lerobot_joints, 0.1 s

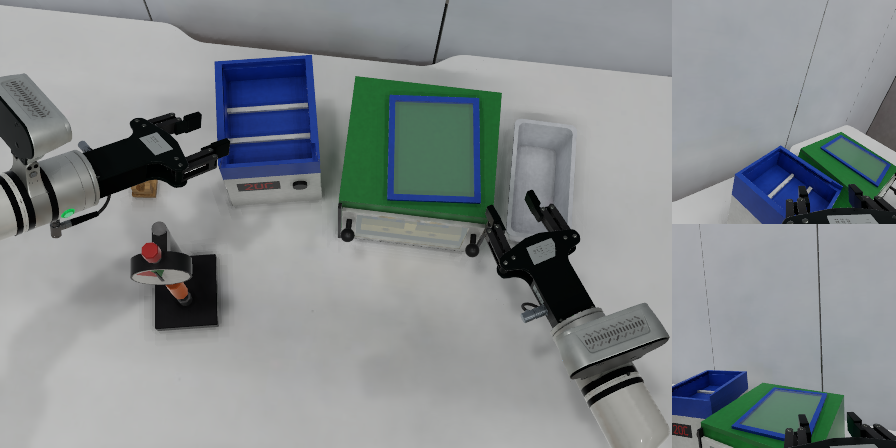R joints 6 97 -138 -71 43 -32 -3, 435 -152 166, 87 48 -14, 48 -88 -2, 40. L joints -20 -74 124 71 -152 -33 84, 462 187 214, 60 -68 -42, -64 -73 26, 44. Camera 115 3 1025, 31 4 -95, 12 -99 0
{"right_j1.pos": 5.9, "right_j2.pos": 96.6, "right_j3.pos": -137.8, "right_j4.pos": -71.2, "right_j5.pos": 42.9, "right_j6.pos": -32.1, "right_j7.pos": -3.3, "right_grip.pos": 67, "left_j1.pos": -19.9, "left_j2.pos": -73.7, "left_j3.pos": 124.5, "left_j4.pos": 71.0, "left_j5.pos": -151.9, "left_j6.pos": -33.1, "left_j7.pos": 83.8, "left_grip.pos": 74}

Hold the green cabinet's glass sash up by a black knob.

{"right_j1.pos": -11.0, "right_j2.pos": 105.8, "right_j3.pos": -126.5, "right_j4.pos": -93.9, "right_j5.pos": 44.1, "right_j6.pos": -1.9, "right_j7.pos": -24.5, "right_grip.pos": 48, "left_j1.pos": -27.8, "left_j2.pos": -62.3, "left_j3.pos": 146.0, "left_j4.pos": 98.7, "left_j5.pos": -149.4, "left_j6.pos": 1.4, "left_j7.pos": 66.0, "left_grip.pos": 54}
